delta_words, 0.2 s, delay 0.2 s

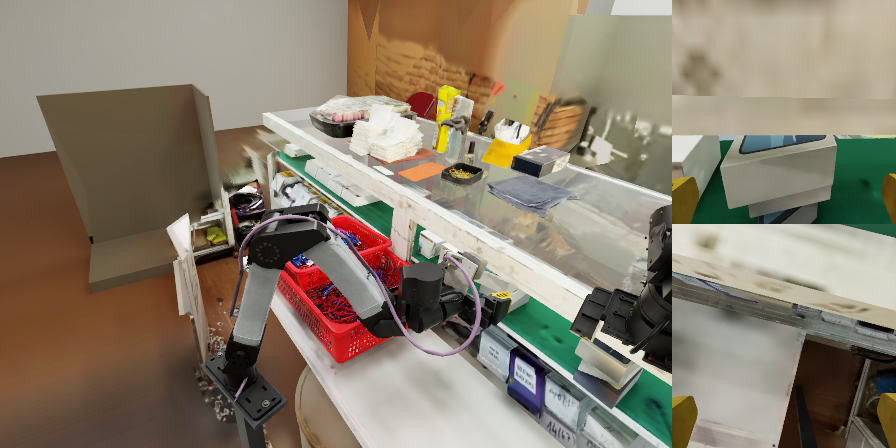R 394 390 344, 32 88 35, 73 1 -69, 94. L 303 481 611, 86 -4 51, 51 0 -86, 94. Camera 579, 0 49 87, 100 0 0

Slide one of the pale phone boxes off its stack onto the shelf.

L right 24 down 8 away 14 cw 1 tipleft 2
